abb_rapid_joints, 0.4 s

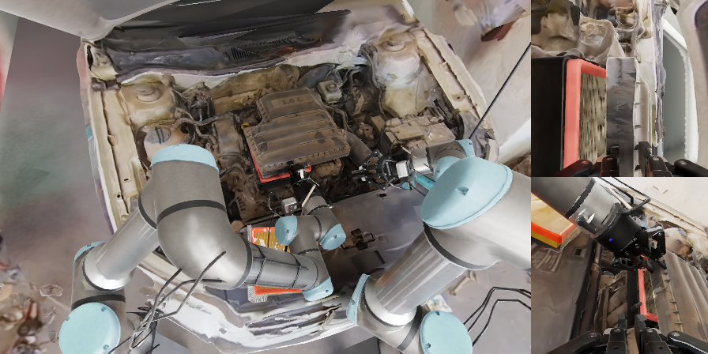R joints 59 -82 123 -105 -41 12, 488 -285 140, 14 80 -58, 77 28 57, 13. L joints 16 -49 102 -120 -12 -22, 538 -74 102, 92 34 -19, 18 6 98, 23. Camera -86 24 983, 55 -1 -84, 1 -100 2
T_ROB_R: MoveAbsJ [59.3,-81.6,122.7,-104.6,-40.6,11.9], vmax, fine, tool0;
T_ROB_R: g_MoveTo 13.1;
T_ROB_L: MoveAbsJ [15.8,-49.5,101.7,-120.1,-11.9,-22.2], vmax, fine, tool0;
T_ROB_L: g_MoveTo 23.4;

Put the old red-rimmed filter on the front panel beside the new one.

T_ROB_R: MoveAbsJ [60.4,-81.4,123.5,-106.7,-40.0,13.3], vmax, fine, tool0;
T_ROB_R: g_MoveTo 12.5;
T_ROB_L: MoveAbsJ [20.2,-61.6,98.4,-127.0,-27.1,0.6], vmax, fine, tool0;
T_ROB_L: g_MoveTo 0.3;
